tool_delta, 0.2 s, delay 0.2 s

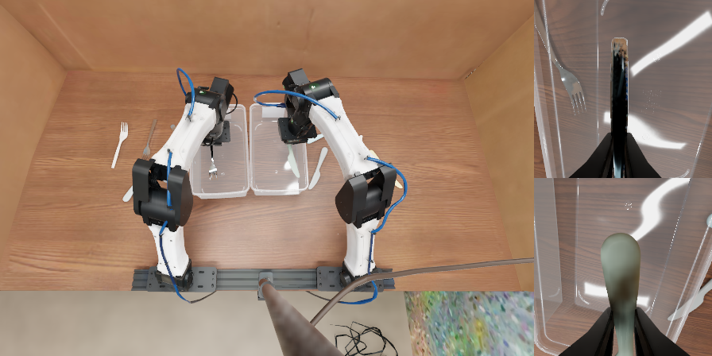R 99 745 370, -16 99 0, 97 15 18, 16. L -143 782 382, -17 98 9, 98 16 11, 9. Camera 899, 4 95 32, 100 -4 0

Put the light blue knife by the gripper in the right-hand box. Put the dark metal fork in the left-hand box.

R518467556505496511484 L497508546507500499491
